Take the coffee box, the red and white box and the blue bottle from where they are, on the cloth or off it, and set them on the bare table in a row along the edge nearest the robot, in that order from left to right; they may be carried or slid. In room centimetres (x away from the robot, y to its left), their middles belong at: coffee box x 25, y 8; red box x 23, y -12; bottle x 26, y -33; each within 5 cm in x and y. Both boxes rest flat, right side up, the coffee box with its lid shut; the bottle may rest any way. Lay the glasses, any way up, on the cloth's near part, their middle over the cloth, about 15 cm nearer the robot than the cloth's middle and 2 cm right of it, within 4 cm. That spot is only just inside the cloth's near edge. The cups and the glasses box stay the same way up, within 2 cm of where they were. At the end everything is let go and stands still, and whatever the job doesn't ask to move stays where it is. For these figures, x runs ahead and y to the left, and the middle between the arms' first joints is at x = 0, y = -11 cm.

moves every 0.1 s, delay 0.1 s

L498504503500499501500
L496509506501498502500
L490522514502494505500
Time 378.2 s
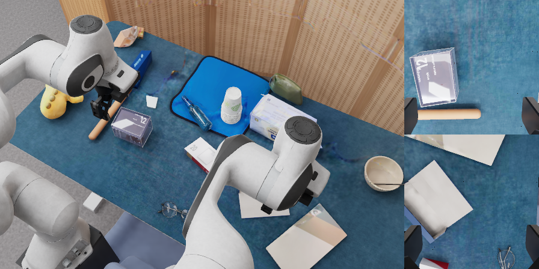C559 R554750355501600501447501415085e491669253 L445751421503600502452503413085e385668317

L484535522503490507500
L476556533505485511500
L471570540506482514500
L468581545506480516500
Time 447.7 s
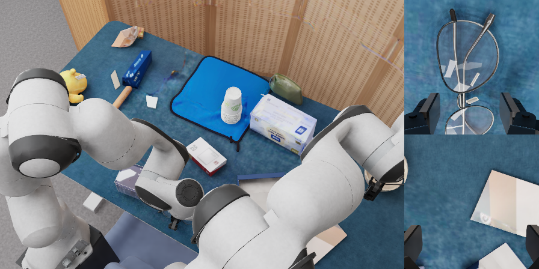C559 R620758366502600498446499416085e527663297 L488823368486597520467514407050e432666357

L500503500
hold
L499497501
L499496501
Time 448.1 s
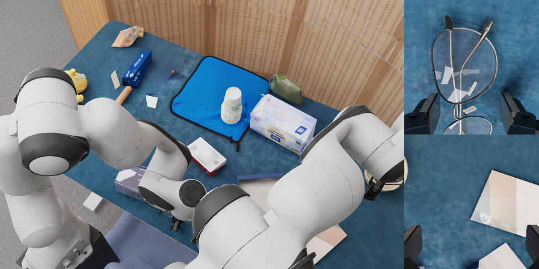C559 R620758366502600498446499416085e527663297 L488824368485597519467513407050e434667358

L498496501
L498496501
L498496501
L498496501
L498496501
L498496501
L498496501
L498497501
L498498500
L497500499
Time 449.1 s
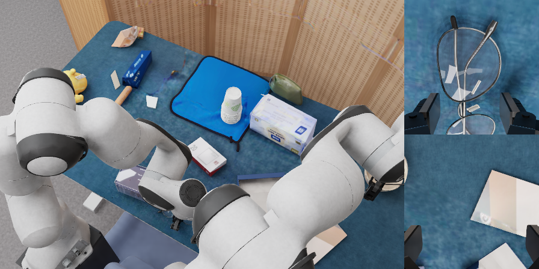C559 R620758366502600498446499416085e527663297 L488823368485597520467514407050e433667357

L497500498
L497501498
hold
hold
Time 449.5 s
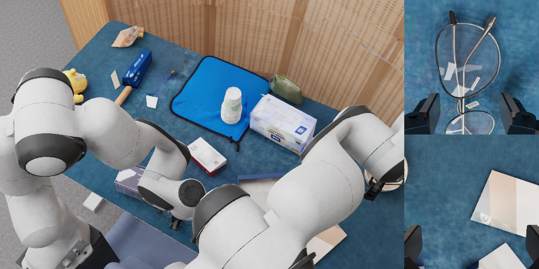C559 R620758366502600498446499416085e527663297 L487823368485597520467514407050e433667357

hold
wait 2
L501500500500500500460
L501500500500500500460
L501500500499500500460
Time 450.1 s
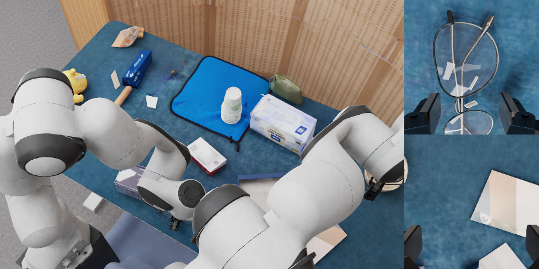C559 R620758366502600498446499416085e527663297 L487823368485597520466514407033e433666357

L501500500499500500466
L501500500499500500480
L500501499499500500480
L500501499499500500480
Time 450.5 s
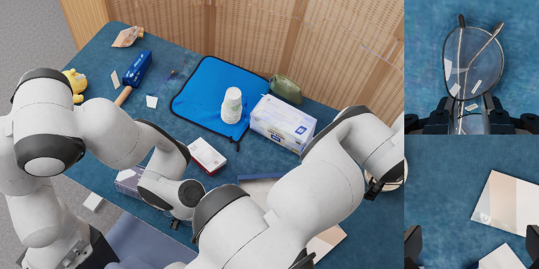C559 R620758366502600498446499416085e527663297 L487823368485597520467514407019e432666357

hold
hold
hold
hold
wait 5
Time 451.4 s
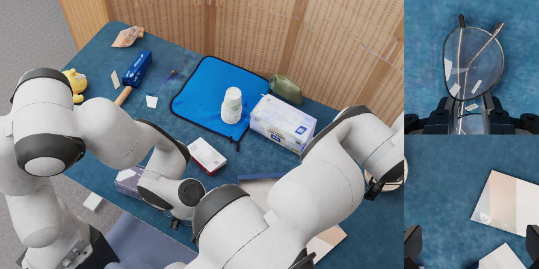C559 R620758366502600498446499416085e527663297 L487823368485597520467514407019e432666357

L500498499
L500494500
L500484500
L500474502501501500490
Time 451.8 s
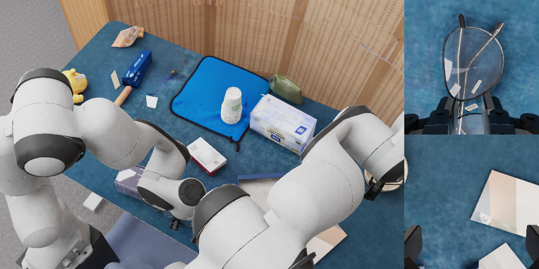C559 R620758366502600498446499416085e527663297 L488823367485597518467512406019e431666356

L499463504502503500490
L497455506503505500490
L499455512503507500490
L502459518503508500490
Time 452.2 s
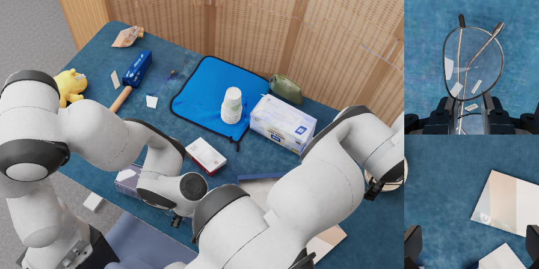C559 R620758366502600498446499416085e527663297 L489814367486598517463511408019e425663353

L509467531503509500490
L515476541502509500490
L523485554502508501490
L532490565501508502490
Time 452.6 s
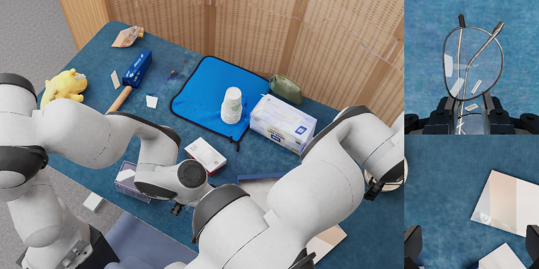C559 R620758366502600498446499416085e527663297 L492806376490598519454513412019e418662351

L538495573502510502490
L541501577502511503490
L538507579501512503490
L535510581501512503490
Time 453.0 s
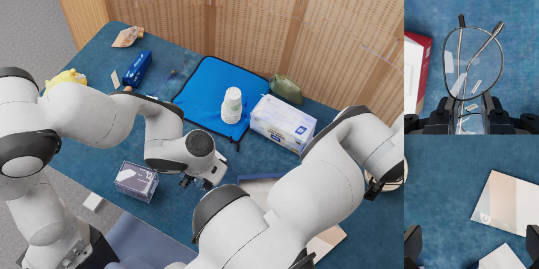C559 R620758366502600498446499416085e527663297 L501802398493598521446514417019e422663357

L530511584501513503490
L526510586502513502490
L520509587502513502490
L514508588502513502490
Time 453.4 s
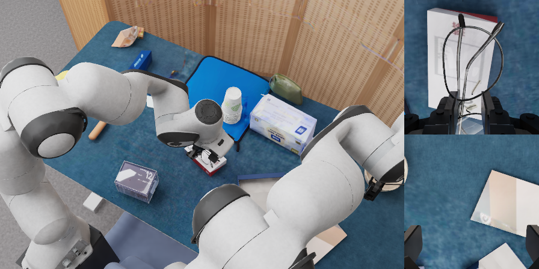C559 R620758366502600498446499416085e527663297 L506803421495598521435513425019e429667367

L510508584502512502490
L509509581502511502490
L509514570502510501490
L510518560502509501490
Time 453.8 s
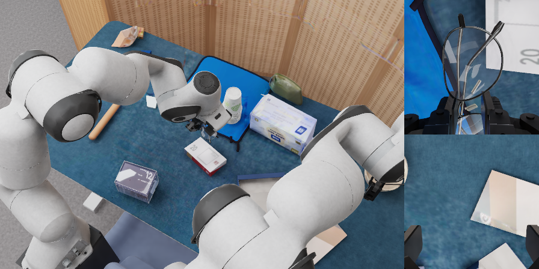C559 R620758366502600498446499416085e527663297 L505803445497597522427513433019e432672377

L510525543502509501490
L510530530502509501490
L510535519502507501490
L509537513502506502490
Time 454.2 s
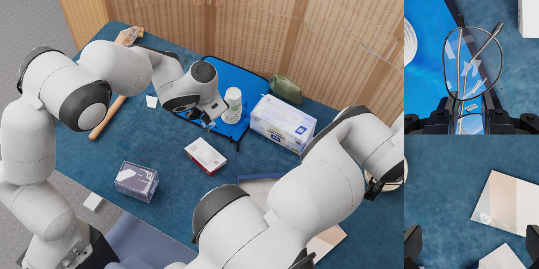C559 R620758366502600498446499416085e527663297 L506810453500597522422514439019e435676384

L508535511502505502490
L507532511503504502490
L507525512503503502490
L507520511503502502490
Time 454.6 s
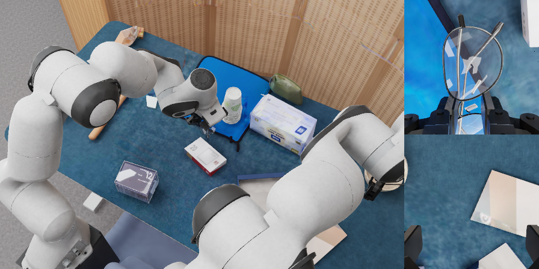C559 R620758366502600498446499416085e527663297 L506819453500598522420513442019e438680388

L508513511503501502490
L508508510504501501490
L508505510504501501490
L507504510504500501490
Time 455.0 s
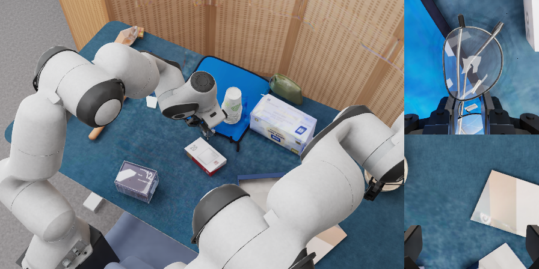C559 R620758366502600498446499416085e527663297 L506821454501598522419513443019e440682389

L506504509503500502490
L506504509503500502490
L506504507503499501490
L504504505
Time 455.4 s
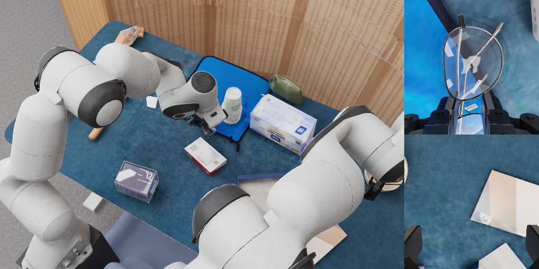C559 R620758366502600498446499416085e527663297 L507821456500597524419514443019e441683389

L502503502
hold
hold
L498498500
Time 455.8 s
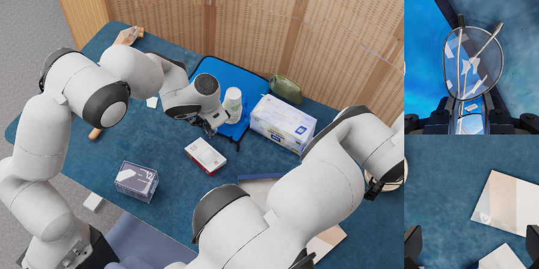C559 R620758366502600498446499416085e527663297 L508823456500597525419514443019e442684390

L498498500
L498498499
L498498499
L498498499
L498498499
L498498499
L498498499
L498498499
L498498499
L498498499
L498498499
L498498499
L499498499
L499499499
L499500498
L499500498
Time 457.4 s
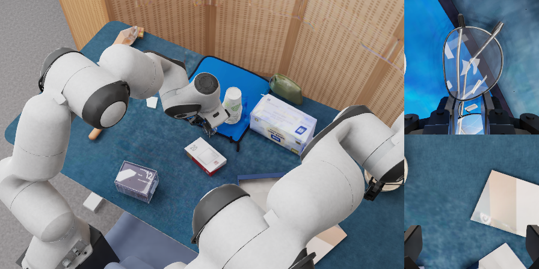C559 R620758366502600498446499416085e527663297 L508822457499597525419514443019e442684390

L499500498
L499500498499500500531
L499500498499500500531
L500500498499501500531
L500500499500501500522
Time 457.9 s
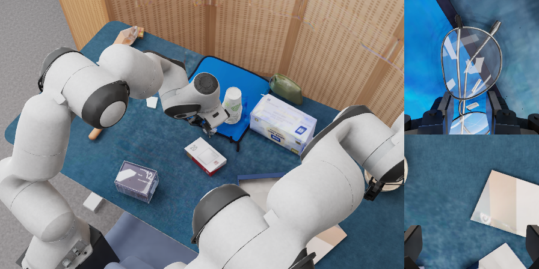C559 R620758366502600498446499416085e527663297 L508822456499597525419514442041e442684390

L501500499500501500509
hold
hold
hold
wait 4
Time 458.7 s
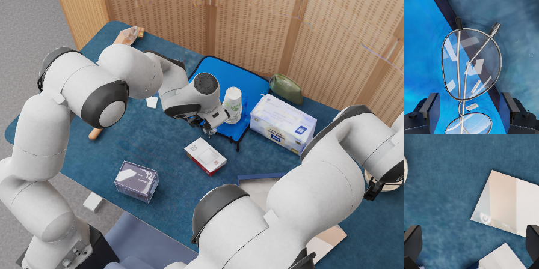C559 R620758366502600498446499416085e527663297 L508822456499597525419514443050e442684390

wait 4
L500495500
L500489500
L500473500499499500500
L499459500497498500500
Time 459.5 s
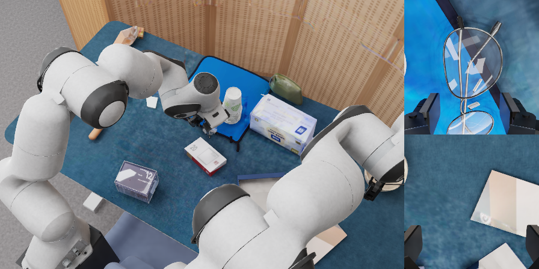C559 R620758366502600498446499416085e527663297 L508820457500597525419514444050e440682389

L498454495494496500500
L498455491492495499500
L497465473490494498500
L498476456488493498500
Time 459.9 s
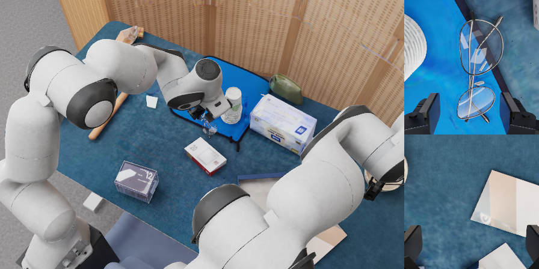C559 R620758366502600498446499416085e527663297 L509807455499598520421512440050e436677384

L498488433487492499500
L498495418487492499500
L497498419488492499500
L496498427489491499500
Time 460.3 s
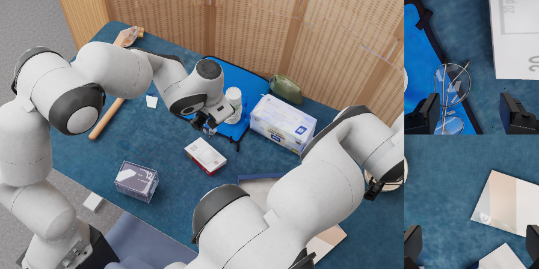C559 R620758366502600498446499416085e527663297 L510804434500600507424505435050e432672378

L495497447492492500500
L496497464494493500500
L497497481496494500500
L499498490498495500500
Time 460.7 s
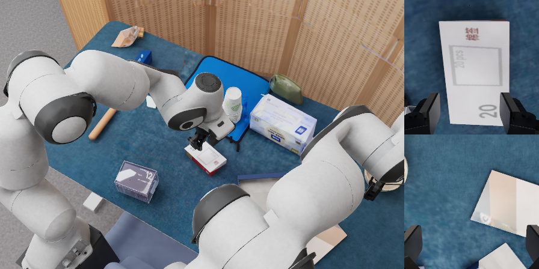C559 R620758366502600498446499416085e527663297 L509804421500600501426501432050e430669373

L500498495498495500500
L501498496498495500500
L501498496498496500500
L501498496498496499500
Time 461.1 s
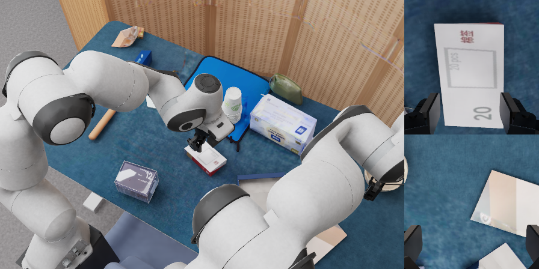C559 R620758366502600498446499416085e527663297 L509804420499600501427500431050e430669372

L501498497499497499500
L501498498
L501499498
hold
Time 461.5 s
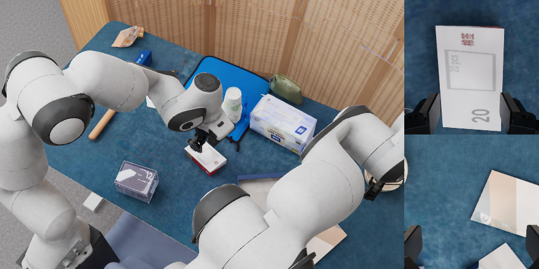C559 R620758366502600498446499416085e527663297 L509803420500600500429500429050e429669372

hold
hold
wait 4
L499500500500500500535
L499500500500500500535
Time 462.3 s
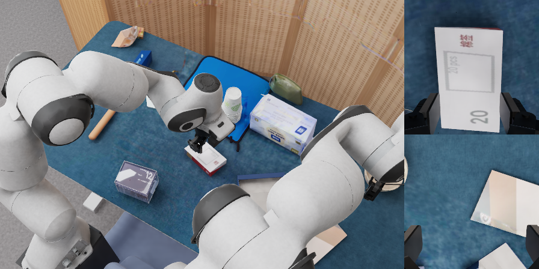C559 R620758366502600498446499416085e527663297 L509803419500600500429500429050e429668372

L499500500500500500534
L500500500500500500521
L500505500500500500508
L500509500
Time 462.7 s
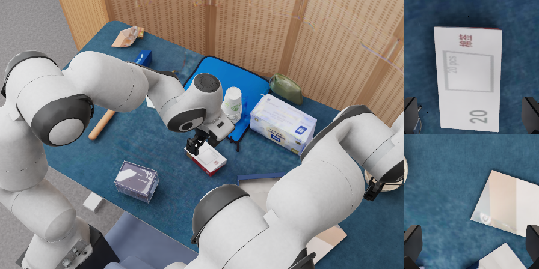C559 R620758366502600498446499416085e527663297 L509803419500600500429500429084e429668372

L500522501
L501534502
L502543503
L504549504
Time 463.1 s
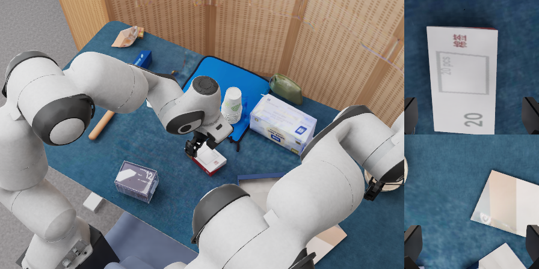C559 R620758366502600498446499416085e527663297 L507808418500600499430499429084e431670374

L505552505
L506551506
L507543506
L508536507
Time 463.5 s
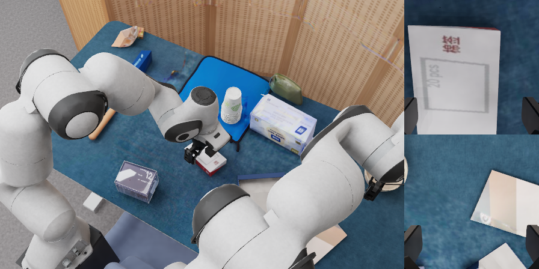C559 R620758366502600498446499416085e527663297 L506820417500600498430499429084e435673378

L509524508
L509517508
L508515507
L508515507
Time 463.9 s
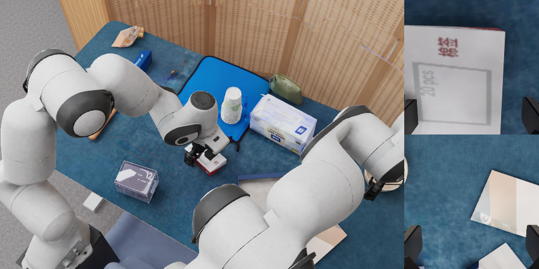C559 R620758366502600498446499416085e527663297 L507822417500600499430499429084e437675380

L508515507
L507515506
L505514504
L503511501
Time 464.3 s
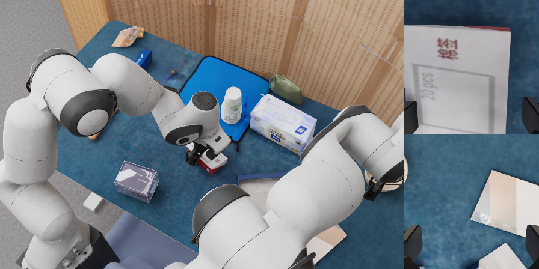C559 R620758366502600498446499416085e527663297 L509824419500600500429500429084e439677382

L501506499
hold
L498497498
L497497498
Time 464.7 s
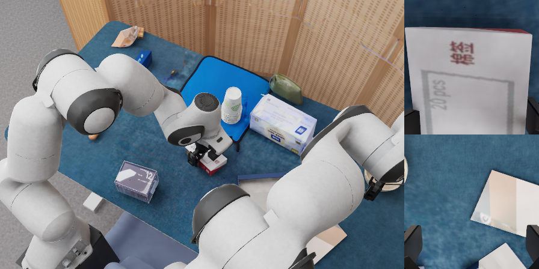C559 R620758366502600498446499416085e527663297 L509826420501600500429500429084e440679384

L497497498
L497497498
L496497498
L496496499
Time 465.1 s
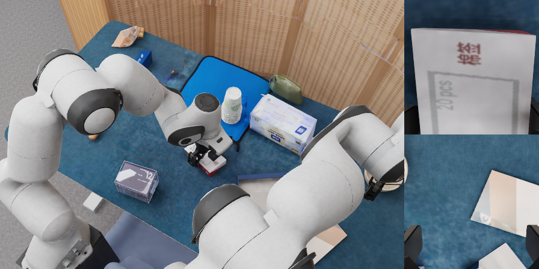C559 R620758366502600498446499416085e527663297 L509827419500600499429500429084e440679384

L497496499
L498495500
L498495500
L498495500
L498495500
L498495500
L498495500
